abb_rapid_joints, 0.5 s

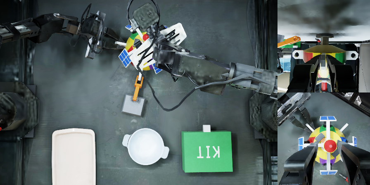R joints -16 9 -1 -28 55 52, 204 -7 206, 49 33 -80, 56 -83 0, 33. L joints 54 25 33 -98 61 144, 225 71 63, -24 -92 -32, 97 -25 -1, 8. Camera -2 2 907, 8 1 -100, 0 -100 -1
T_ROB_R: MoveAbsJ [-15.6,8.7,-0.6,-28.2,55.2,52.5], vmax, fine, tool0;
T_ROB_R: g_MoveTo 33.4;
T_ROB_L: MoveAbsJ [54.2,24.8,32.6,-97.5,61.3,144.2], vmax, fine, tool0;
T_ROB_L: g_MoveTo 8.0;

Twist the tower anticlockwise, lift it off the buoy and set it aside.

T_ROB_R: MoveAbsJ [-16.1,9.3,-0.3,-27.7,55.0,51.9], vmax, fine, tool0;
T_ROB_R: g_MoveTo 0.0;
T_ROB_L: g_MoveTo 0.0;
